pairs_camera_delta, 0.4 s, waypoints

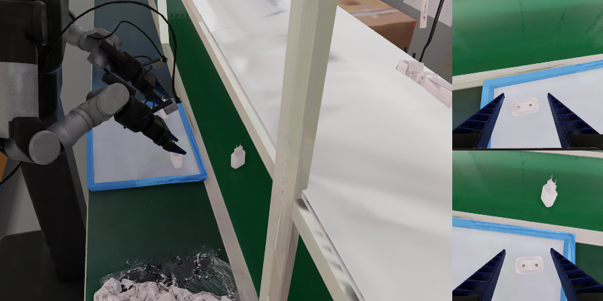R -146 -16 1350, 66 39 64, 41 52 -75, 77. L -220 -186 1586, 72 53 44, 7 58 -81, 77. Camera 843, 1 -82 -58

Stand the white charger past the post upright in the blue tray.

R: position x=+36 y=-26 z=-17 rotation rx=+0.8 ry=-1.6 rz=-2.1 grip=-5 | L: position x=+22 y=-47 z=-19 rotation rx=+0.0 ry=+1.0 rz=-0.6 grip=+23
